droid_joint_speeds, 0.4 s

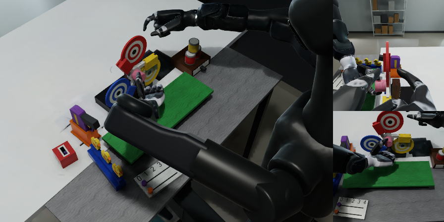R joints -74 -37 63 32 72 7 5, 616 -42 291, -3 99 -17, 100 3 -1, 26, tips 12 97 168, 13 142 185, -2 93 119, -22 96 123, -41 100 123. L joints -96 32 -128 6 144 -1 -12, 582 36 163, 92 -31 25, 12 -38 -92, 36, tips 30 103 166, 32 161 174, 30 105 106, 50 108 102, 68 113 99. Camera -67 579 1036, 43 -45 -78, -72 -70 0

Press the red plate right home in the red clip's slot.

[0.00, 0.12, 0.01, 0.00, -0.02, -0.01, -0.11, 0.65, 0.000, 0.000, 0.000, 0.000, 0.000, 0.000, 0.000, 0.000, 0.000, 0.000, 0.000, 0.000, 0.000, 0.000, 0.000, 0.00, 0.00, 0.00, 0.00, 0.00, 0.00, 0.00, 0.91, 0.000, 0.000, 0.000, 0.000, 0.000, 0.000, 0.000, 0.000, 0.000, 0.000, 0.000, 0.000, 0.000, 0.000, 0.000]
